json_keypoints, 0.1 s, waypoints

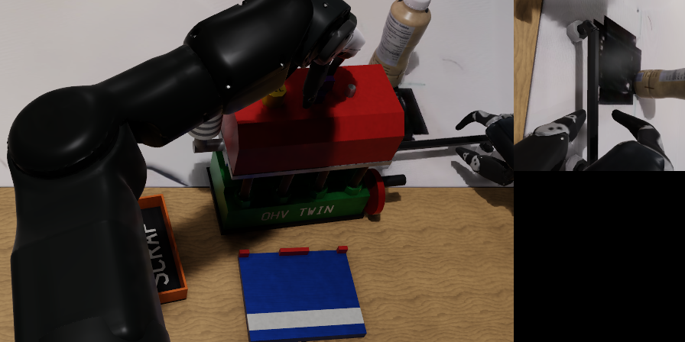R 612 -256 63, 60 44 -67, 70 12 71, 26, tips -1 92 171, -1 139 178, -14 100 120, -32 100 119, -50 103 119. L 545 13 221, 0 -1 -100, 84 -54 0, 49, tips -1 90 167, -6 152 175, 7 102 116, 26 106 115, 44 111 111. Camera 6 217 759, 60 -17 -78, -7 -98 16
{"right": {"points": [539.4, -308.1, 143.3, 596.0, -258.3, 47.2, 627.7, -252.9, 79.4], "thumb": [-0.5, 92.2, 171.2], "index": [-1.4, 138.7, 178.3], "middle": [-14.3, 100.0, 119.8], "ring": [-32.0, 99.9, 119.4], "little": [-50.4, 102.8, 118.7]}, "left": {"points": [545.5, 14.7, 340.8, 574.5, -5.2, 220.9, 516.0, 32.1, 220.7], "thumb": [-1.5, 90.0, 167.2], "index": [-5.8, 152.1, 174.9], "middle": [7.3, 102.2, 116.1], "ring": [26.3, 106.3, 114.7], "little": [44.2, 110.6, 111.2]}}

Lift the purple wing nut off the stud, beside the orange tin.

{"right": {"points": [539.0, -308.5, 142.4, 593.8, -259.1, 44.3, 629.6, -252.8, 81.1], "thumb": [-0.5, 92.8, 171.0], "index": [-1.3, 138.0, 178.2]}, "left": {"points": [545.3, 14.6, 340.1, 553.6, 8.0, 220.1, 536.8, 18.9, 220.0], "thumb": [-1.0, 100.2, 163.7], "index": [-4.3, 141.2, 173.5]}}
